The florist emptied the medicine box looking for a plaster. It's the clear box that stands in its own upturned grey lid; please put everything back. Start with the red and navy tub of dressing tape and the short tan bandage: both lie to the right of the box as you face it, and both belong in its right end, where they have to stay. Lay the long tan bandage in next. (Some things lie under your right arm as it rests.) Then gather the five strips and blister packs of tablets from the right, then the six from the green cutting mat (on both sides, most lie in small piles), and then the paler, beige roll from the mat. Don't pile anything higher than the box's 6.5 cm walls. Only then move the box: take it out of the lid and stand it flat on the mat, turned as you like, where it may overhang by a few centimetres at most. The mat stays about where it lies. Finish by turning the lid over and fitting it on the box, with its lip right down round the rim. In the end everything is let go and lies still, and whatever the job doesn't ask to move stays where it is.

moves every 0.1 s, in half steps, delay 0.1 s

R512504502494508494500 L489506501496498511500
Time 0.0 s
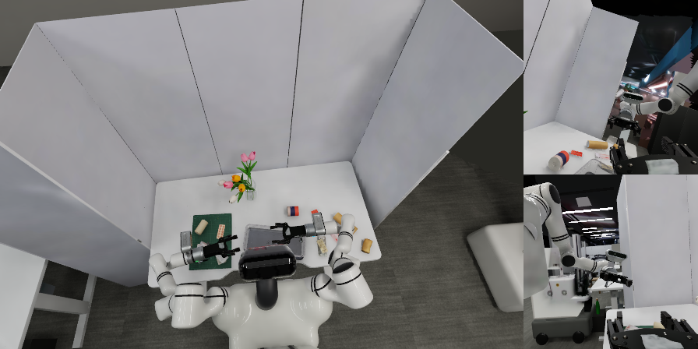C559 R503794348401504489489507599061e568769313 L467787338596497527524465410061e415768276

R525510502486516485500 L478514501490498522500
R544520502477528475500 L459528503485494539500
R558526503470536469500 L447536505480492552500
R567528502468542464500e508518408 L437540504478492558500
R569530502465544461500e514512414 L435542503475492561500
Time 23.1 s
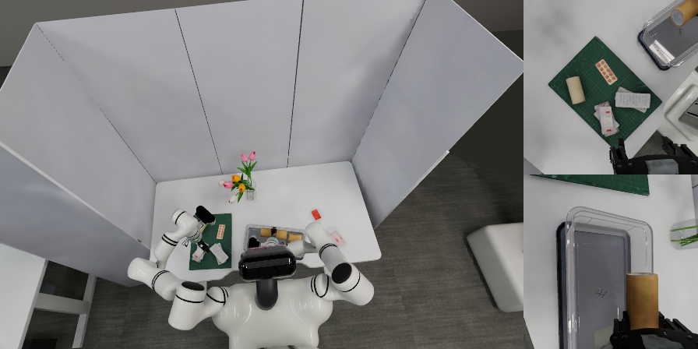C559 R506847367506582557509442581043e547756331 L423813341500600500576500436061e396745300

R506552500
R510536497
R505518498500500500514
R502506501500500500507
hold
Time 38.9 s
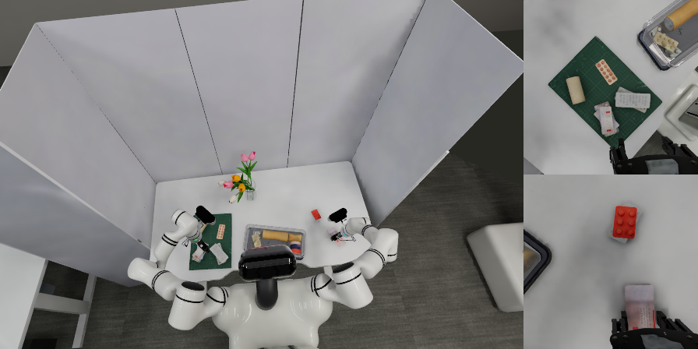C559 R590864369491598516586500551046e603743320 L423813341500600500576500436061e396745300

R501500498500500500494
R503500499500500500495
R503494499500500500495
R503486499500500500505
R502472501
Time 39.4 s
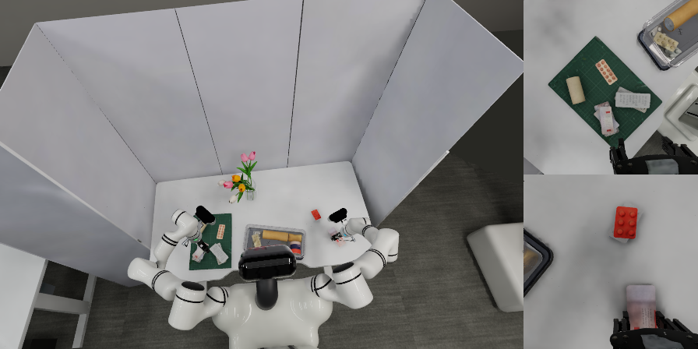C559 R589863369490598516586500551043e604742320 L423813341500600500576500436061e396745300

R504462501
R506452502
R505448504
R505468504
R504488506
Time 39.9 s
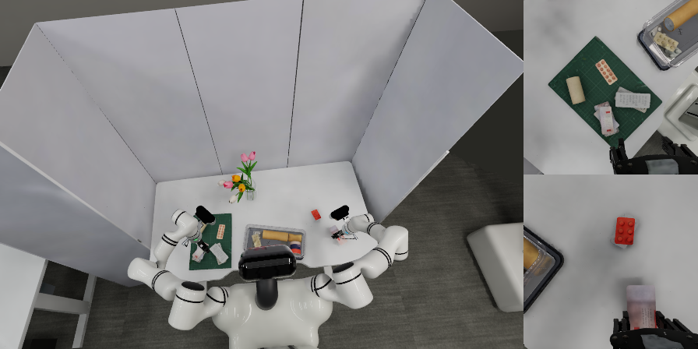C559 R590854368490598515586501551043e609734319 L423813341500600500576500436061e396745300

hold
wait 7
R479492499500504500500
R459486497500508500500
R422474501501510503500
R401466500501512504500
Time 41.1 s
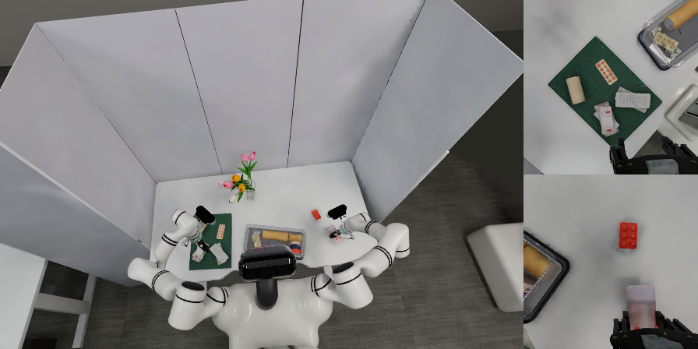C559 R584851368491598515589501546043e608732321 L423813341500600500576500436061e396745300

R384460499501512504500
R383460496499514502500
R375460495501512504500e466530524
R372458497500514506500e458540524
R375468487498518506500
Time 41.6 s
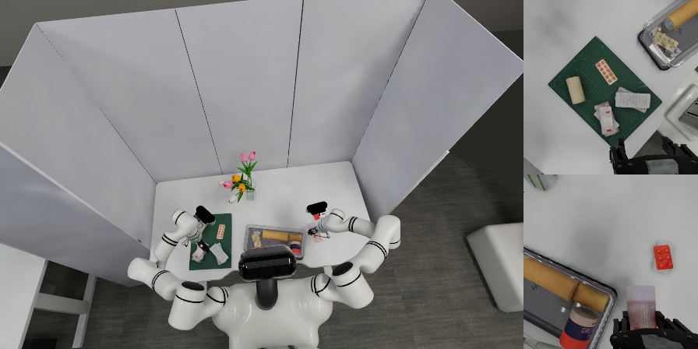C559 R555841367490598517595504530043e601733329 L423813341500600500576500436061e396745300

R370472490499518504500
R363478492500516506500
R362486491500516506500e402552526
R364494490498516506500e392556518
R362500485498518506500
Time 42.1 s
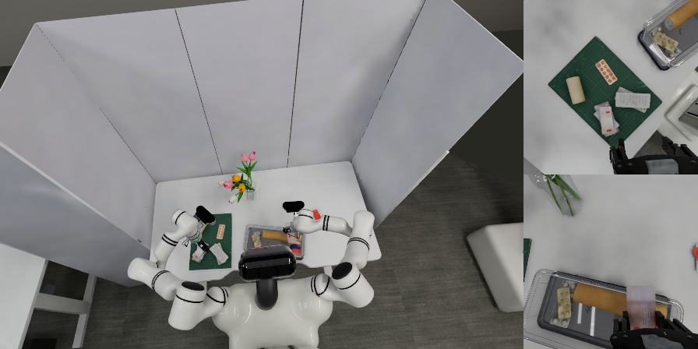C559 R523835366490598518599508512043e582743337 L423813341500600500576500436061e396745300

R362502485498518506500
R362500485498516506500
R370508485498518506500
R374518485498516506500e379514476
R416550486499508504500e415518469
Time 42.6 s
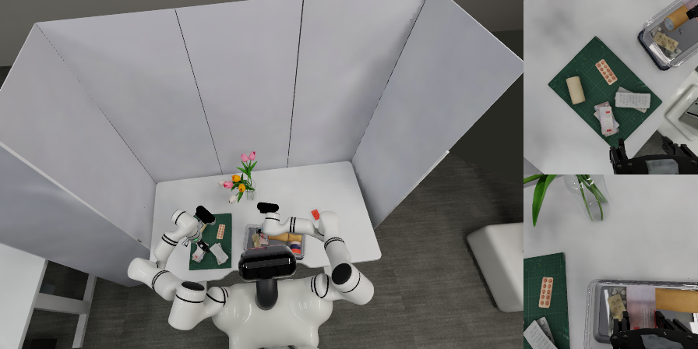C559 R491836364489598519599512493043e553749338 L423813341500600500576500436061e396745300

R456578485499504504500
R488582492
R492576493
R494558494
R494542492e473496493
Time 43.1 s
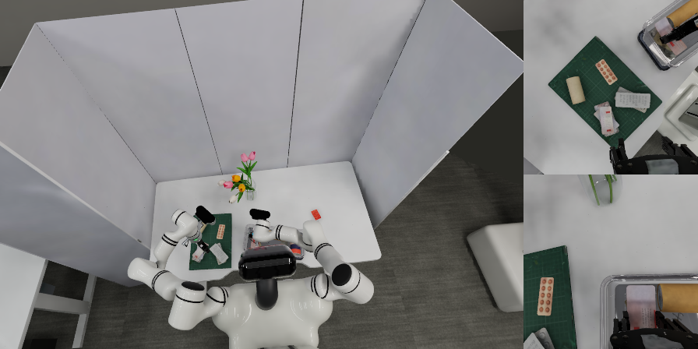C559 R483853363488597519598514489043e540753331 L423813341500600500576500436061e396745300

R494520494498498499514e482488504
R496502501500500500505
hold
hold
hold
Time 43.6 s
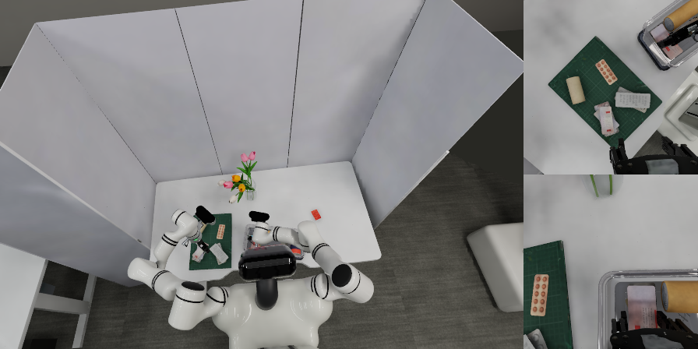C559 R482857362488598519599514490049e537752331 L423813341500600500576500436061e396745300

hold
R502480501
R502458501
R506422506
R510396508
R551420530505492498507
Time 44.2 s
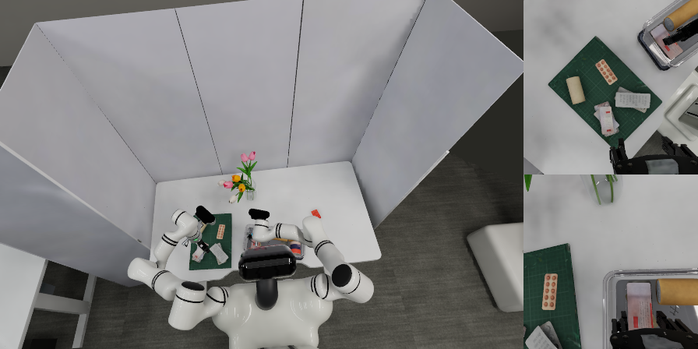C559 R482846361488598518598514489049e543750335 L423813341500600500576500436061e396745300

R594456547510486497507
R627488556511488493505
R629502556511488493500
R625512555510488495500
R624518553510488497500
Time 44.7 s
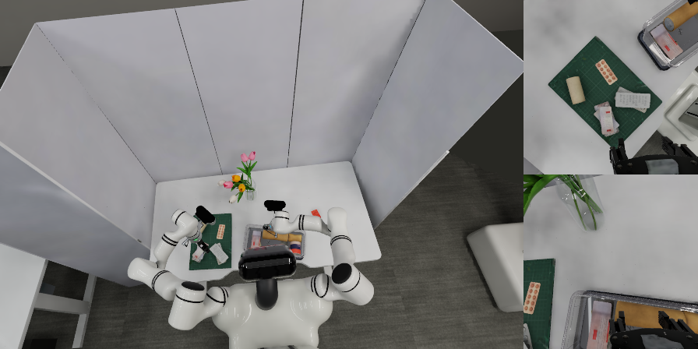C559 R506838372489596524599511504055e565745341 L423813341500600500576500436061e396745300

R624524553510488495500
R624528551510490495500e584506463
R620528549510490497500e577508459
R624532546510490497500
R623530548510490495500
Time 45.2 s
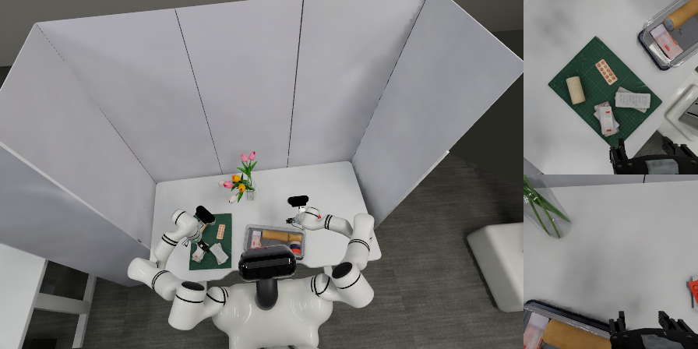C559 R536844385488594531598506519055e587744334 L423813341500600500576500436061e396745300

R623530548510490495500
R609534546510490497500
R602538541507492498500e514514477
R565536526504496499500e498526482
R533538509
